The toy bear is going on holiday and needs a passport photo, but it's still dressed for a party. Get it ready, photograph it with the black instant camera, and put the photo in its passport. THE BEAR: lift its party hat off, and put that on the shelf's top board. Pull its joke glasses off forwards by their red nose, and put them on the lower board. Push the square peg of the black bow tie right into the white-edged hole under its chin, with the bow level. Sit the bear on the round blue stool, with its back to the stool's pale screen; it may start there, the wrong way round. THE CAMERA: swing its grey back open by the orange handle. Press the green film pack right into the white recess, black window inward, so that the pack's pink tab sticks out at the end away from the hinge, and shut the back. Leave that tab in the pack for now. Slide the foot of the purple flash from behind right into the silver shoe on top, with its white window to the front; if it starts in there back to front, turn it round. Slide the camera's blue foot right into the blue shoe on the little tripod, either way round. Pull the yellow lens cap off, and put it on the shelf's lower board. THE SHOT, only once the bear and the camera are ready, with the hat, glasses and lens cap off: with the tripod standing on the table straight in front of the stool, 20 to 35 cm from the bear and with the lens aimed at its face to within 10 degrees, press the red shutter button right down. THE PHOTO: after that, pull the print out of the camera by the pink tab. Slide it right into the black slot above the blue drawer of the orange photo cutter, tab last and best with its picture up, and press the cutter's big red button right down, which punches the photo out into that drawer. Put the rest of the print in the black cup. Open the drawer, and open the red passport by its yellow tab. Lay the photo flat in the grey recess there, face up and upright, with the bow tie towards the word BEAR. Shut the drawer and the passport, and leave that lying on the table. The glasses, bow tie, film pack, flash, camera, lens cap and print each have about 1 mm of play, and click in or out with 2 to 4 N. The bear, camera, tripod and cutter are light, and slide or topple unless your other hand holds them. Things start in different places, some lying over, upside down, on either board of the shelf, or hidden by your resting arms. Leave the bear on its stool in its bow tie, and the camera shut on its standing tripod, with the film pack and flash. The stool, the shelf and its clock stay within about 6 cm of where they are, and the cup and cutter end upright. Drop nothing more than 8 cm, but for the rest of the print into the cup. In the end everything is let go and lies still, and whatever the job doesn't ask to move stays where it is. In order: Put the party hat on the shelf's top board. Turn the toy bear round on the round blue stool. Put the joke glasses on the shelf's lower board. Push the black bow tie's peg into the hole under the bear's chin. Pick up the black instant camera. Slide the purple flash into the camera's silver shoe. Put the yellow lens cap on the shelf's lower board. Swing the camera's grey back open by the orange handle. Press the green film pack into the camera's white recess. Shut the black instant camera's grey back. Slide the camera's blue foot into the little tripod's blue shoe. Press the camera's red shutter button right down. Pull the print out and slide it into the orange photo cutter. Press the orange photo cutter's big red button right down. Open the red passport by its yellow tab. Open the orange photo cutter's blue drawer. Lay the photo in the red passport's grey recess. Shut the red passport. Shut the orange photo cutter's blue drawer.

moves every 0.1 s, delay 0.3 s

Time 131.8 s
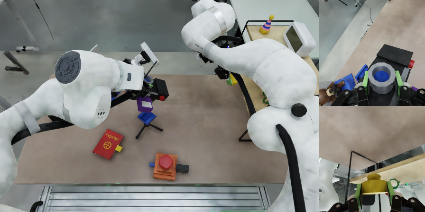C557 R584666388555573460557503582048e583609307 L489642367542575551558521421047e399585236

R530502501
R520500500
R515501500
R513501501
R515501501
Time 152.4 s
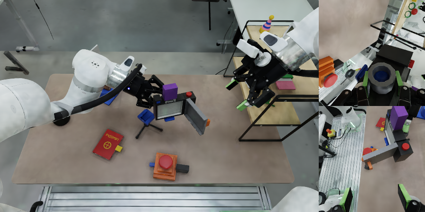C557 R558627339440578484495517598086e630590237 L509658355588541475547418531047e404586271

R519493509501518497500
R519495510501518497500
R519497511502519498500
R518498510502519498500
R518499509502518498500
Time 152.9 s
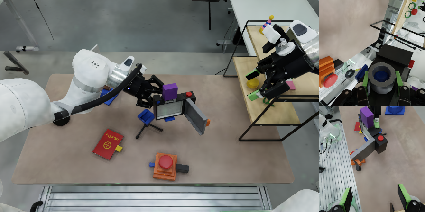C557 R568621344441581505530515594086e630593226 L509658355588541475547418531047e404586271

R519500510502518497500
R519501511502519497500
R519501510501519497500
R519502510502519498500
R519501511502519498500
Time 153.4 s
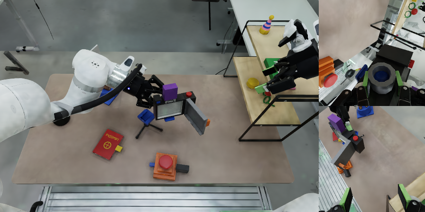C557 R578620349450582527560511579086e626595217 L509658355588541475547418531047e404586271

R519502510502519497500
R519502510501518497500
R519501510501518497500
R520500510502519498500
R520500510502519497500
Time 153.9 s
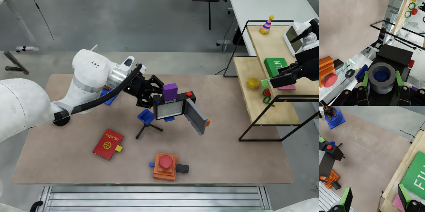C557 R588620354465583544584507554086e618596210 L509658355588541475547418531047e404586271

R520500510502519497500
R518500510501517498500
R515499509501514498500
R512500508501511498500
R506499505501507498500
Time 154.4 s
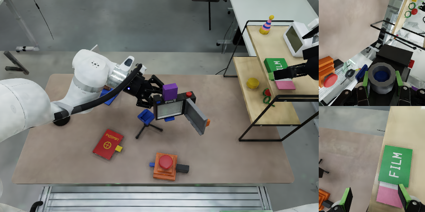C557 R599620358484583554597503523086e610595207 L509658355588541475547418531047e404586271

R505500504501505499500
R506499504500506499500
R508499505500507499500
R506499505500507499500
R507499505501506499500
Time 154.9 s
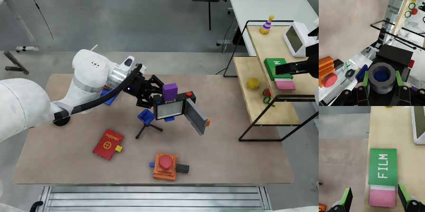C557 R603620360493582557600501510086e604595208 L509658355588541475547418531047e404586271

R507500504501506498500
R503500503501503499500
R500500502
hold
hold
